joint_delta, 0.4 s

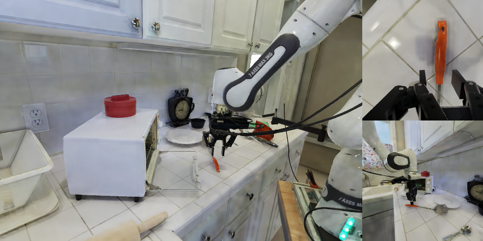R joints -49 -8 35 -151 3 146 53, 414 -112 51, 0 -4 -100, 93 36 -2, 40. Camera 332 655 418, 29 -91 -29, -95 -32 4

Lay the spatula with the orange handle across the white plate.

R489557504496456562536501
